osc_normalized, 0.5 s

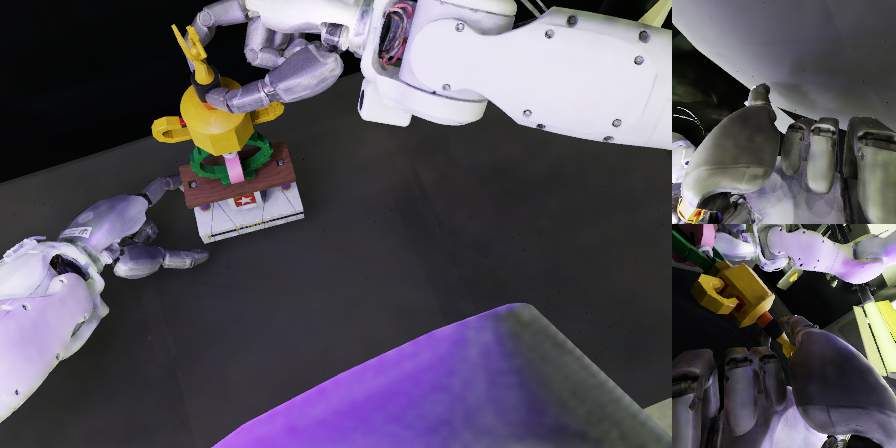R 527 16 336, -7 91 -41, -100 -7 1, 22, tips -29 -81 199, -24 -108 196, -14 -76 99, 6 -79 90, 22 -88 79. L 534 100 49, -6 -64 -77, 100 -10 1, 82, tips -57 51 198, -55 148 199, -18 73 100, 1 74 93, 22 80 85. Camera 187 29 789, 35 -14 -93, -37 -93 0

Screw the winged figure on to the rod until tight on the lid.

[0.001, 0.000, -0.075, 0.000, 0.000, 0.000, 1.00, 0.000, 0.000, 0.000, 0.000, 0.000, 0.000, 0.000, 0.000, 0.000, 0.000, 0.000, 0.000, 0.000, 0.000, 0.000, 0.000, 0.000, 0.000, 0.000, 0.000, 0.000, -0.78, 0.000, 0.000, 0.000, 0.000, 0.000, 0.000, 0.000, 0.000, 0.000, 0.000, 0.000, 0.000, 0.000, 0.000, 0.000]
